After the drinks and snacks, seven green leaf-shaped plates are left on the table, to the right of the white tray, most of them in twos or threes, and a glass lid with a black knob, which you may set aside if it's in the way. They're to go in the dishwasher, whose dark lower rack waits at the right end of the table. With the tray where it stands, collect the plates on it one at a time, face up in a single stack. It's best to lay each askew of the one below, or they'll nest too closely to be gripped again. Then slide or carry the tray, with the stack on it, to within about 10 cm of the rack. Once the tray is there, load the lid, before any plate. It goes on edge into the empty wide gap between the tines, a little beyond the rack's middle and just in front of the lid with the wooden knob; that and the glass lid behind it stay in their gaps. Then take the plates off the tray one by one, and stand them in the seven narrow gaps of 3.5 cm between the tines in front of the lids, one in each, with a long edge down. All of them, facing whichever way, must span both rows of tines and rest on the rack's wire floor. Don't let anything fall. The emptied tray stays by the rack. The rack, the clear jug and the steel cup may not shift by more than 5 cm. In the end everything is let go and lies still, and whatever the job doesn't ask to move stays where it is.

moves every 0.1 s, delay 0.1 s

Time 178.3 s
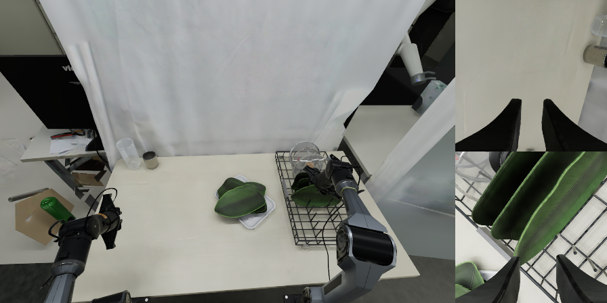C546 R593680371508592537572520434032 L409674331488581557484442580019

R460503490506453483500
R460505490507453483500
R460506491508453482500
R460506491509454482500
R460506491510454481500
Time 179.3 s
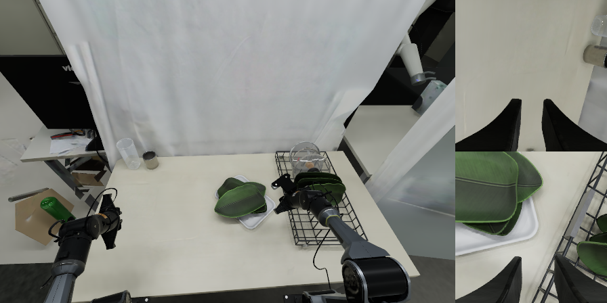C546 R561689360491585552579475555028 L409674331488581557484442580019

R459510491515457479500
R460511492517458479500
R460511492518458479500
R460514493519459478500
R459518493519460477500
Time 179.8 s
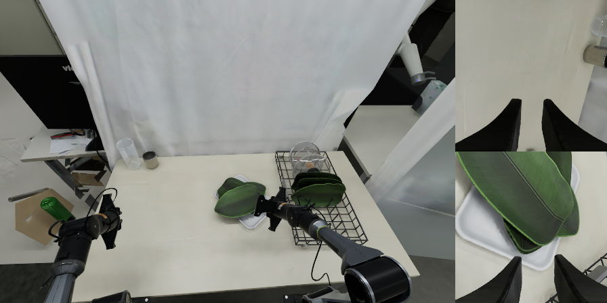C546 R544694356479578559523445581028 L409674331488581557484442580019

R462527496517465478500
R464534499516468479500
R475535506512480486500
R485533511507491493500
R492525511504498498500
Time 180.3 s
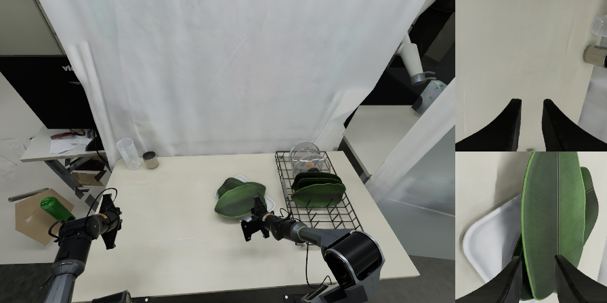C546 R530709356472573562471432567028 L409674331488581557484442580019

R494519508
R495509506503500501500
R496502505503500502500
R497498503502500502500
R497497502
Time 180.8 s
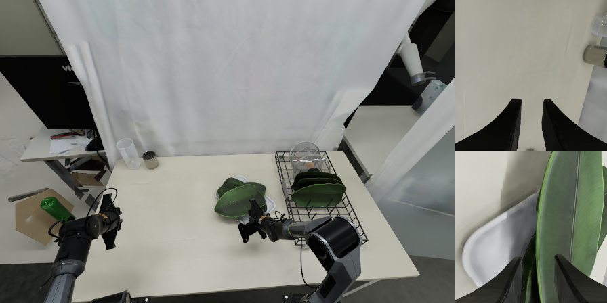C546 R529714357472573563469432566028 L409674331488581557484442580019

R498497502
R498497502
R498497502
R499498502
R499498501
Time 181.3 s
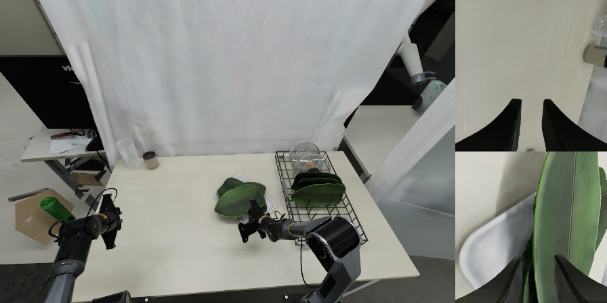C546 R529714358472572563470431566028 L409674331488581557484442580019

hold
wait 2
R498503501
R497507503
R497511504
R497514505
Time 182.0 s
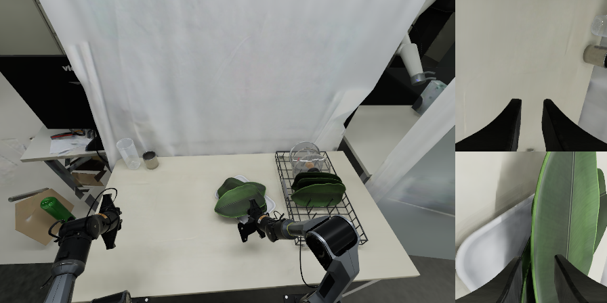C546 R528715358472572564470430565028 L409674331488581557484442580019

R496510507
R495506509
R495503511
R495502511
R496502509
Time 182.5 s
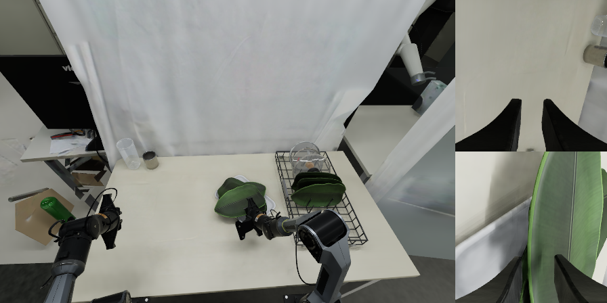C546 R526717363471571565471429564028 L409674331488581557484442580019

R498503506
R500505503
R501505502
R501508501499500499472
R502510500499500499472
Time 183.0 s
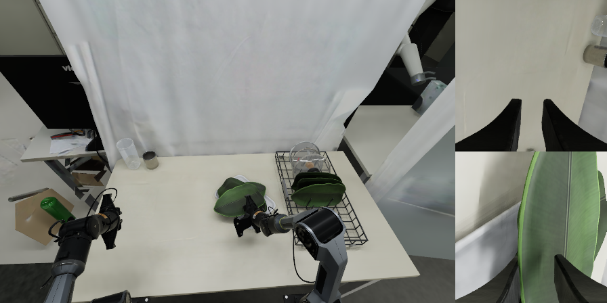C546 R524718364471571564471430565021 L409674331488581557484442580019

R501508500500500500486
R502507499499500500494
R503506495497499499495
R504503494496499498495
R504495496496500498495
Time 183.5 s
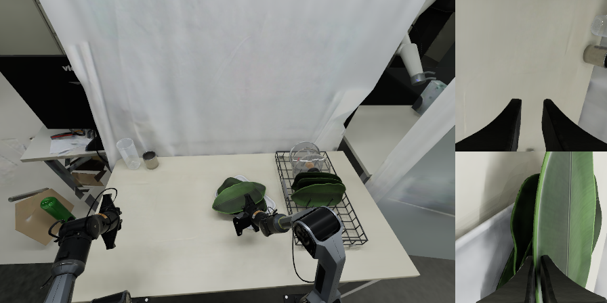C546 R523717366469568566472427562005 L409674331488581557484442580019

R503488497496500498495
R503479500496500498496
R503474501496500498500
R504468500496500499500
R504461499
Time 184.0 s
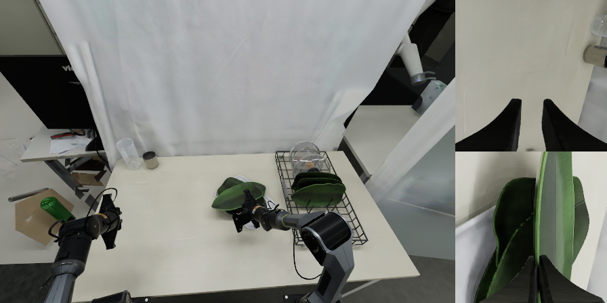C546 R523710366469571564469429564002 L409674331488581557484442580019

R503456502
R502457503502500502498
R502470503
R502482503
R502489503
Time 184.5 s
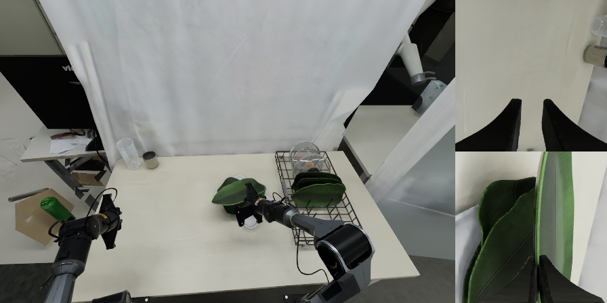C546 R523699366468572562469431565002 L409674331488581557484442580019

R502490503
R502490504
R502490504
R501491504
R500494502
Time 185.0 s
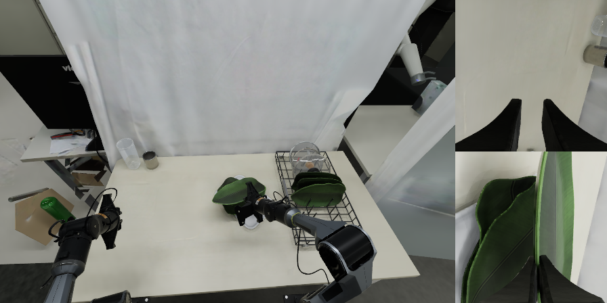C546 R523697366468571562470430565002 L409674331488581557484442580019

R500497501
hold
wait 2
R505494498496506505498
R511489496492513510498
R519480493487523520498
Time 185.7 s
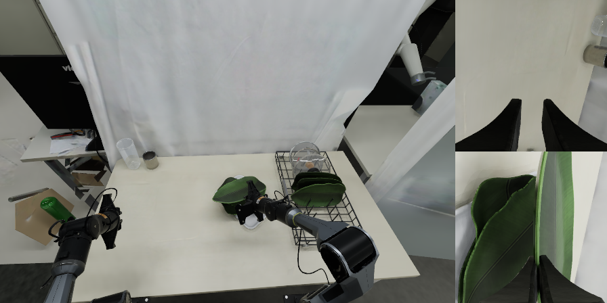C546 R525695366469572562475431568002 L409674331488581557484442580019

R524474491483531527498
R527470489481536531498
R527469489481538533498
R528469489481539534498
R529469490482539534498
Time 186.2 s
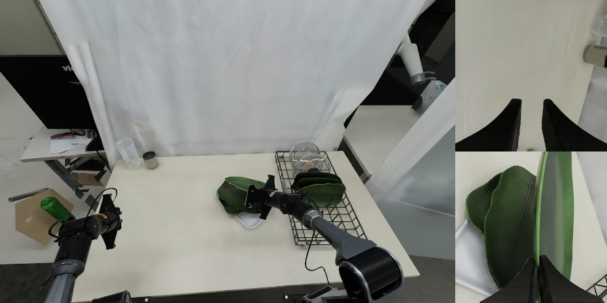C546 R536682363470574560535450579002 L409674331488581557484442580019

R530468490482539535498
R530468491483538535498
R530468491484538535498
R530468491485538535498
R532468492485539535498
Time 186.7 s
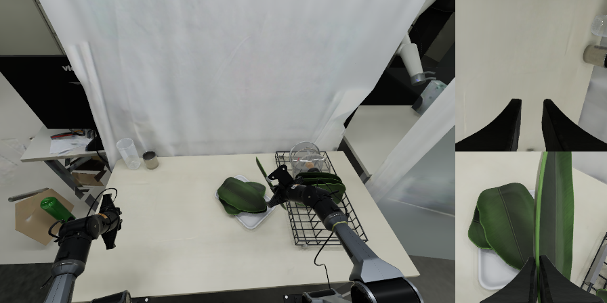C546 R548669361469573561583490555002 L409674331488581557484442580019

R534468492486539535498
R537469493486539534498
R538471493487539534498
R541474494487540533498
R543477494487540532498
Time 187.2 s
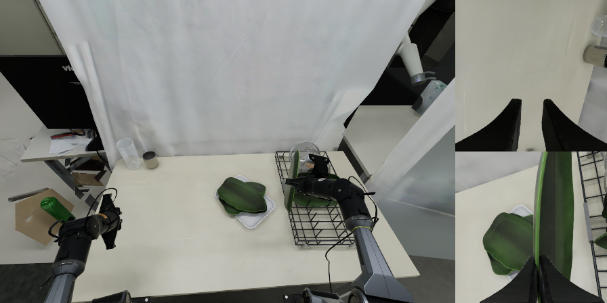C546 R565655359473572564593537499002 L409674331488581557484442580019

R549484495486541531498
R554491497485542529498
R560502500484543528498
R564510502483544527498
R570520504483544526498
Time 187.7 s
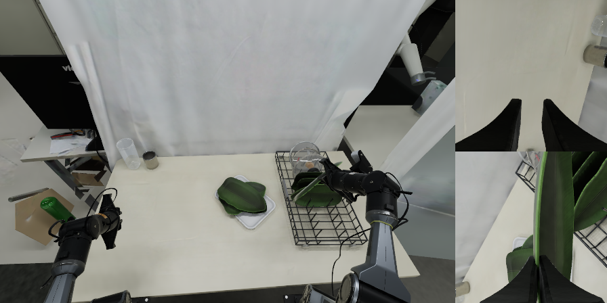C546 R588647358485574565555562443002 L409674331488581557484442580019

R573526507483544525498
R562537514485533523498
R548545519488523520498
R525545515491511513498
R509541510493505508498
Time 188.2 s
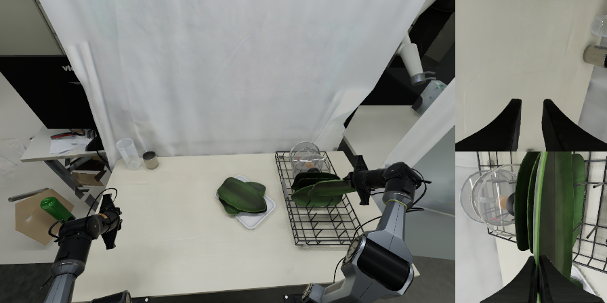C546 R614660364492584554500554416002 L409674331488581557484442580019

R501525506496502504498
R498516504498501503498
R497512502498501503498
R497511502498500502498
R496510502498500502498
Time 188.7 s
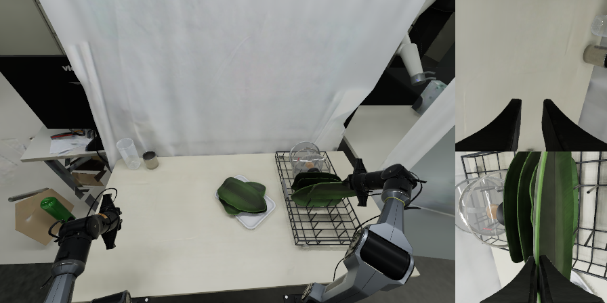C546 R616664365492584553498553415002 L409674331488581557484442580019

R496510502498500502498
R497509501
R498506500
R499503500
hold
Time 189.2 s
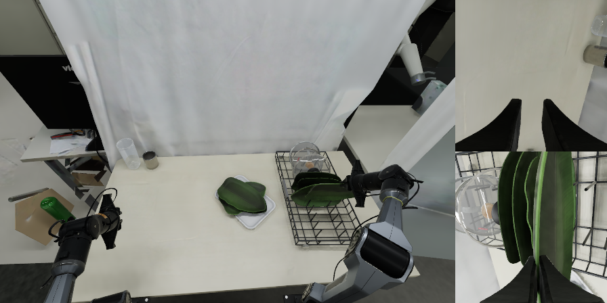C546 R615666365491585552497551414002 L409674331488581557484442580019

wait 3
R500507501
R500513502499500501498
R501521503498500500498
R500525504497499500498
R500529505495499500498
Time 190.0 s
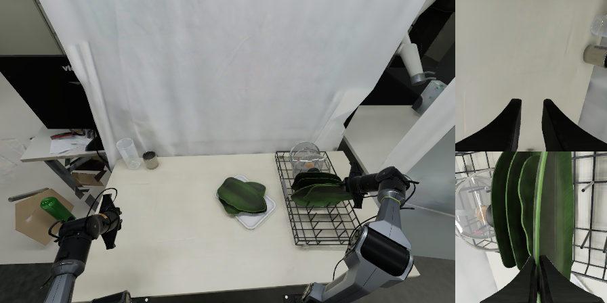C546 R615671366490586550495550414002 L409674331488581557484442580019

R501531506494499499498
R501533507493499499498
R501533507493499499498
R501530507493500499498
R501526506493500500498
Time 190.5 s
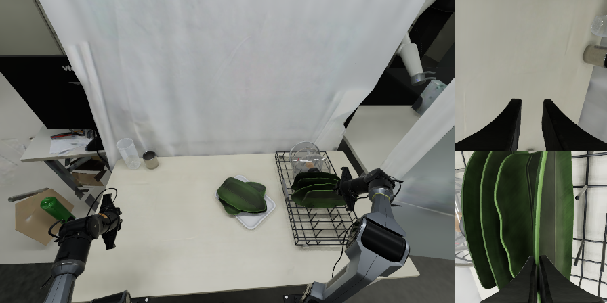C546 R614685369490590542497542409002 L409674331488581557484442580019

R501521504494500500498
R502515503496500499498
R502506503
R503500502
R502498502500500499514
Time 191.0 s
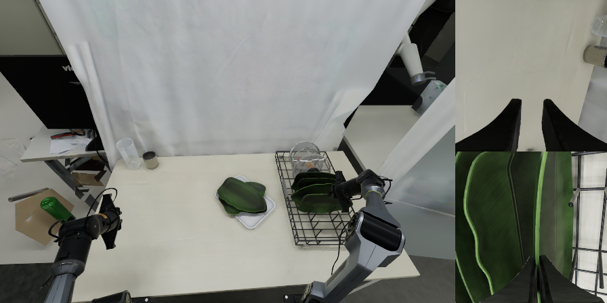C546 R614692370490593536497536407002 L409674331488581557484442580019

R502498501500500499512
R501498502500500500527
R501499502499499500519
R500500502499499500510
hold
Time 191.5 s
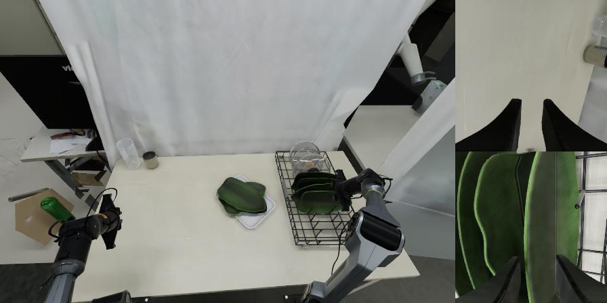C546 R615691371491592538496538407031 L409674331488581557484442580019

R499503498
R499503497
R499502497
R499502497
R499501498
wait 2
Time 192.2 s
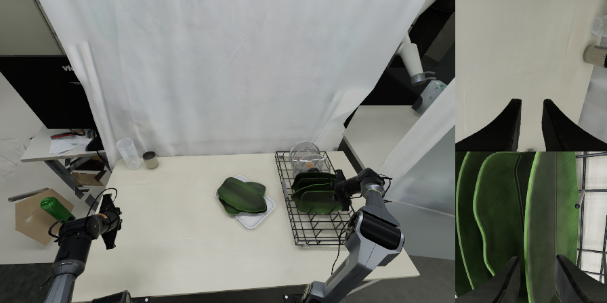C546 R615691371490593536497536407031 L409674331488581557484442580019

hold
hold
R500489500
R500477500
R487463497498493495500
R473455492496485490500
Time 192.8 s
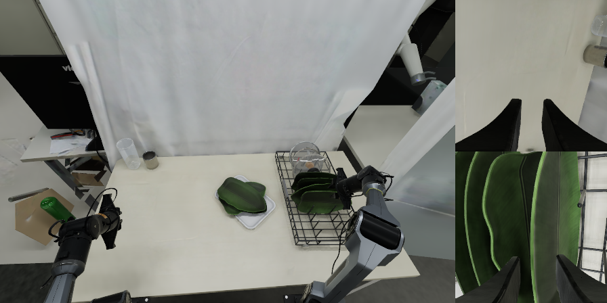C546 R615688371491593536498536407031 L409674331488581557484442580019

R452463490493472483500
R440475489491463478500
R433491490491458476500
R433500490491455476500
R435507490491455476500
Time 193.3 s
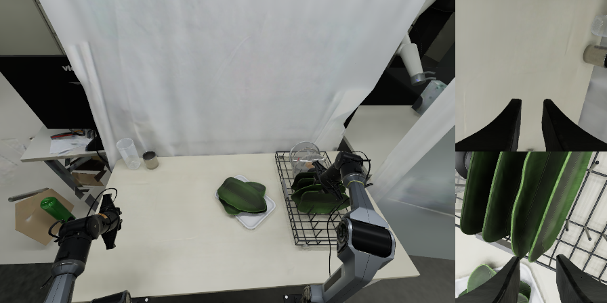C546 R593678368501597524545521413031 L409674331488581557484442580019

R436509491491454476500
R437511492492454476500
R438512492493454477500
R438516493493454477500
R438520494493454476500
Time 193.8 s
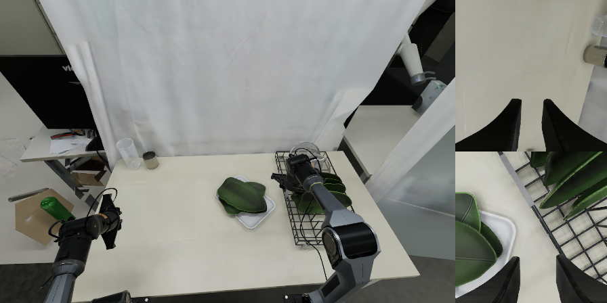C546 R562681365520596522593489465031 L409674331488581557484442580019

R437523495494454475496
R436524496495454474500
R435525498497454474500
R434525500498455473500
R432527503501455473500
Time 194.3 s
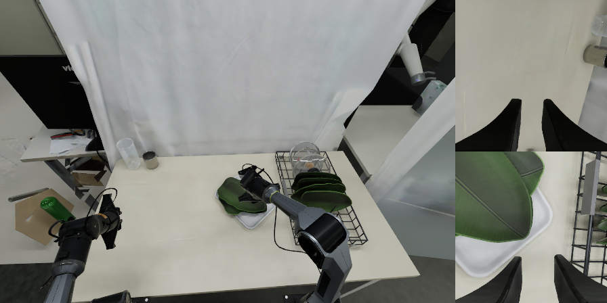C546 R537691363534588532588458522028 L409674331488581557484442580019

R429527505503455473500
R436535509505459476500
R443541513505464478500
R466541516504477486500
R486537517502487493500
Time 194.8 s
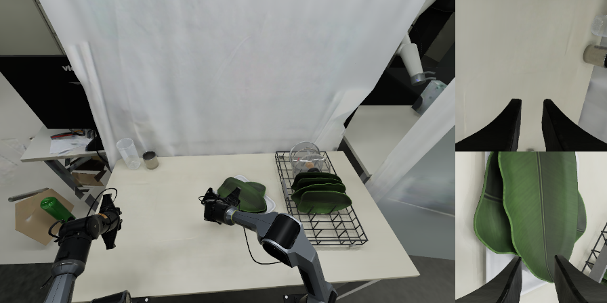C546 R510708365538573557540431561028 L409674331488581557484442580019

R499528515501495499500
R503521512
R504513507
R503508503
R503504501
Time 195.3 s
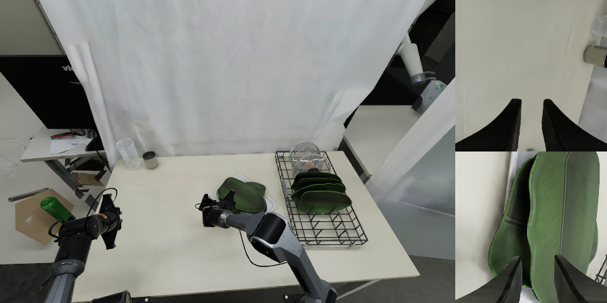C546 R509715368536572560537430561028 L409674331488581557484442580019

R503503501
R503503501
R503503501
R503503500
R502502500
hold
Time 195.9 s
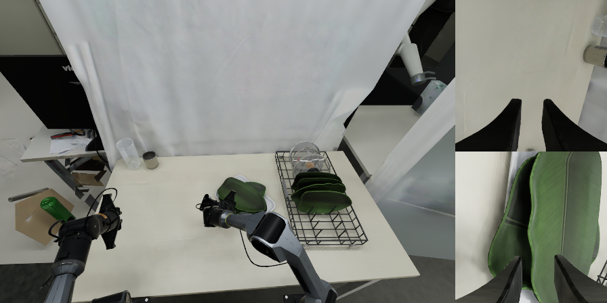C546 R510716369536572559537431562028 L409674331488581557484442580019

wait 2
R501503502
R503507503
R503511504
R504513505
R504510507500501499500
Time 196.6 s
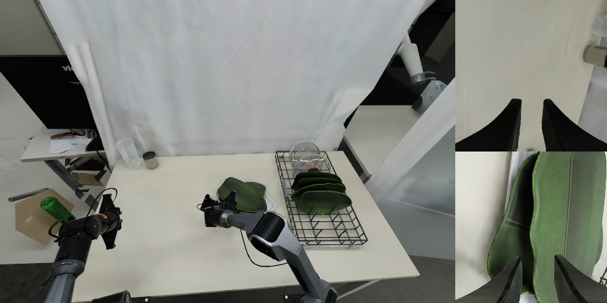C546 R511719370536572559537431562028 L409674331488581557484442580019

R505506509
R506502511
R505498513
R503496513
R501496511
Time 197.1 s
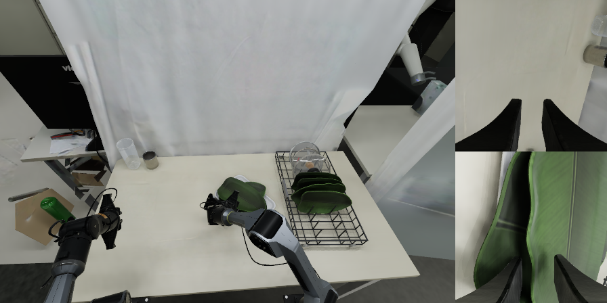C546 R514722373538572558538430561028 L409674331488581557484442580019

R499498508
R498499506
R497502504501498501472
R497504503501499501472
R497503503501499501486
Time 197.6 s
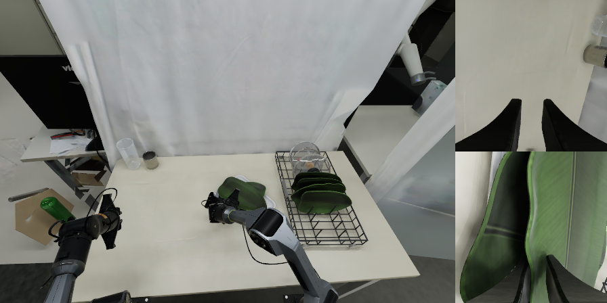C546 R515722375537571559537430561011 L409674331488581557484442580019

R498505500500499501492
R498502499499500501493
R499497498498500501493
R500489499
R500482501
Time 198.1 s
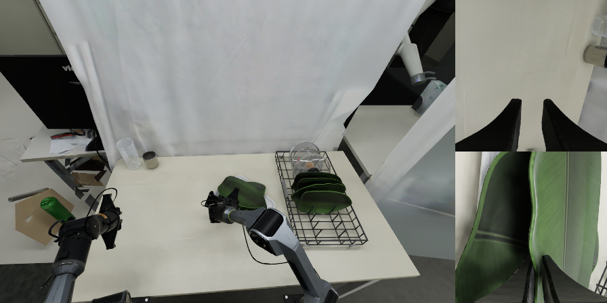C546 R515720376537570561536428559007 L409674331488581557484442580019

R502473503
R503467504
R503459503
R501454501
R500454500
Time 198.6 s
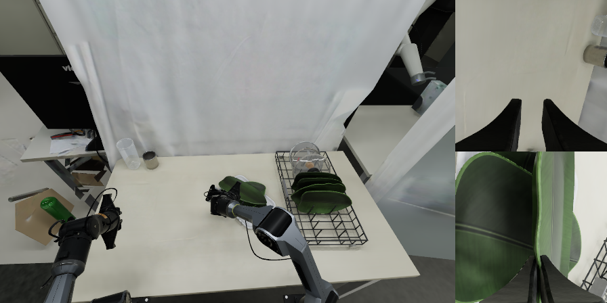C546 R516710377536572559537431562003 L409674331488581557484442580019

R500453500
R500464501
R500475501
R500483501
R500485501
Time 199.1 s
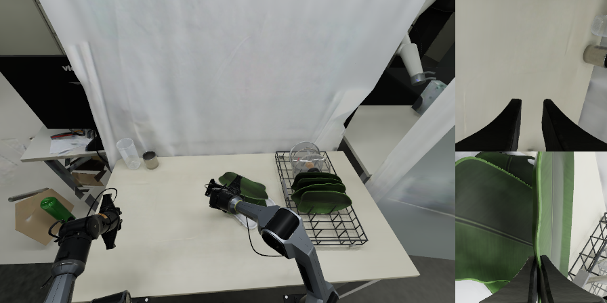C546 R516702377537573558536431563003 L409674331488581557484442580019

R499485501
R499487501
R499491501
R499496500
hold
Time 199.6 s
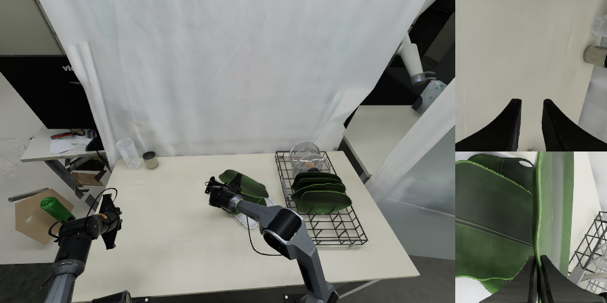C546 R516698378537572559538430561003 L409674331488581557484442580019

hold
hold
R508491496501505506498
R516482492501511512498
R529468485501520523498
R539460481501527530498
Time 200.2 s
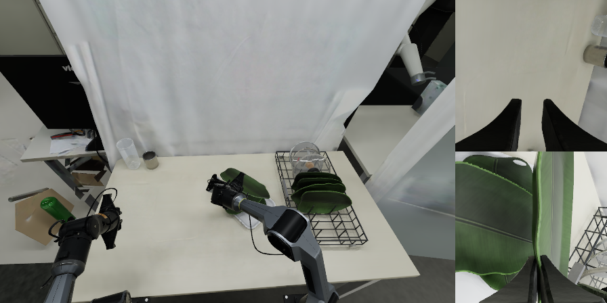C546 R518693376534574558546433558003 L409674331488581557484442580019

R544456478502532535498
R545455477503533536498
R544457477503534536498
R544459477503534536498
R545460478504535535498
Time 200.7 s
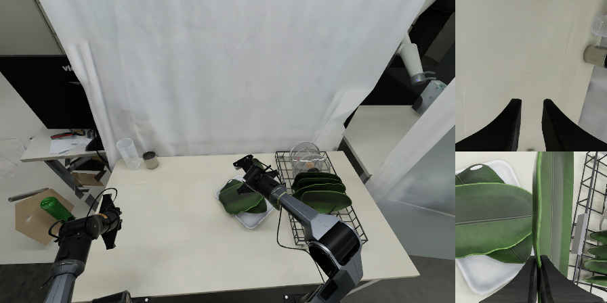C546 R536672368519585549591465524003 L409674331488581557484442580019

R545462478505536535498
R545464480505536534498
R546467481505537533498
R549473483505538532498
R551478484504539531498
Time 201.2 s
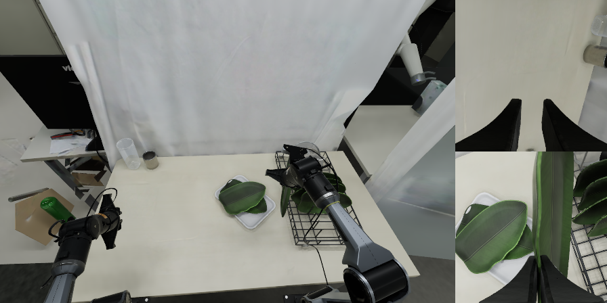C546 R560653359503587549593515467003 L409674331488581557484442580019

R556486487504540529498
R560493489503541527498
R566502491502542526498
R570508493502543526498
R572517496502541525498
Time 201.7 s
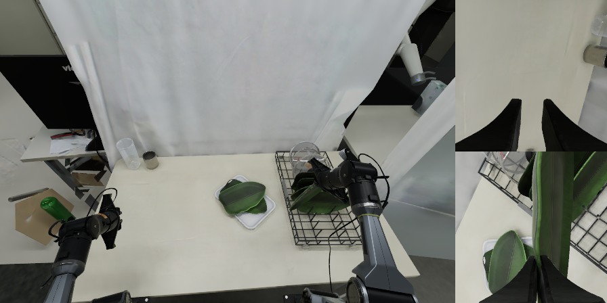C546 R584649354502586551554542427003 L409674331488581557484442580019

R573525500501538524498
R558537509501527519498
R545544516502518514498
R525541518502510507498
R513535516501505503498
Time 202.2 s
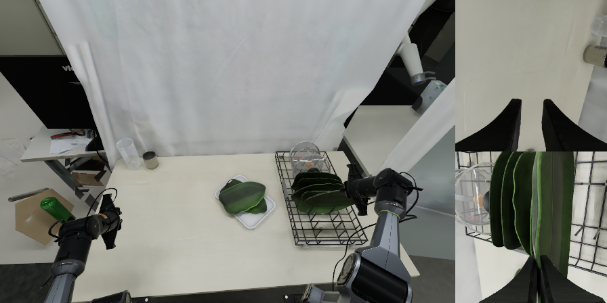C546 R608661354501587549506549413003 L409674331488581557484442580019

R506522511
R504513508
R503507507
R503506507
R503506507
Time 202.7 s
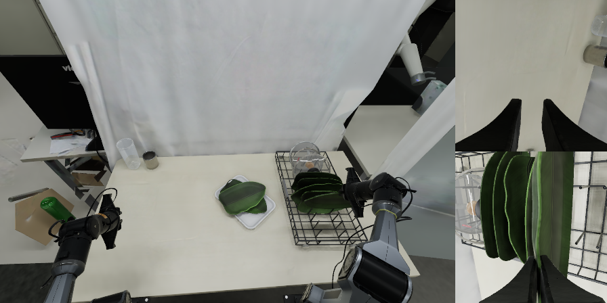C546 R609665354501587549505549413003 L409674331488581557484442580019

R503506507
R502505506
R500503504
R499501502
hold
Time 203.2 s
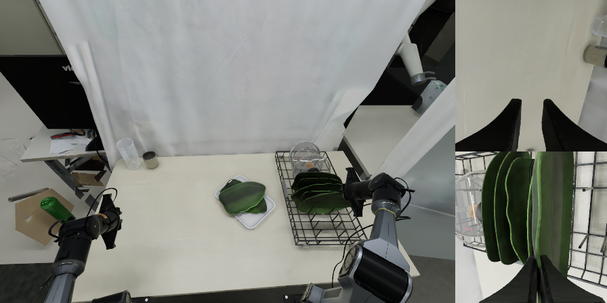C546 R610667356502587550504550413003 L409674331488581557484442580019

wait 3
R500506501499499500498
R500512502498499500498
R500520503497499500498
R500525503496500500498
R501529505495500499498
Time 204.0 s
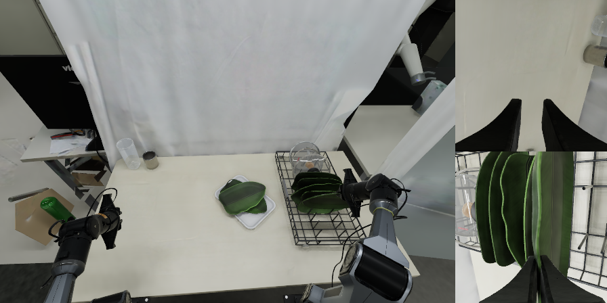C546 R610671357501588548504548412003 L409674331488581557484442580019

R502532505494500499498
R502533506493501499498
R502533506492501499498
R502530506492501499498
R503527505492501499498
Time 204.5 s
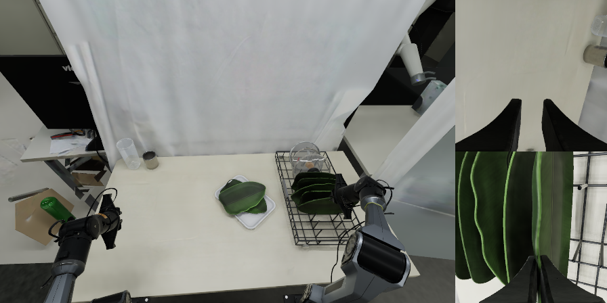C546 R609685360500592539504539408003 L409674331488581557484442580019

R503521503494501499498
R503516502496501499498
R503508502
R503503501
R502501499499500499514
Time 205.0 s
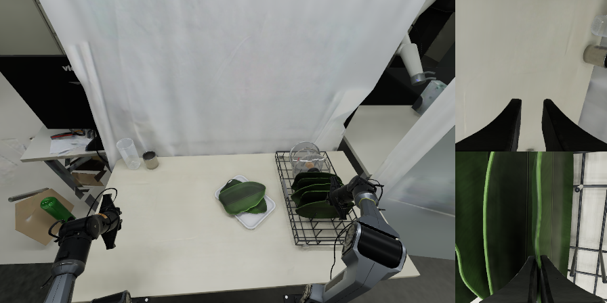C546 R609692361500594534504534406003 L409674331488581557484442580019

R502500499499500499512
R502500500499500499526
R502500500498500499518
R501500500498500499510
hold
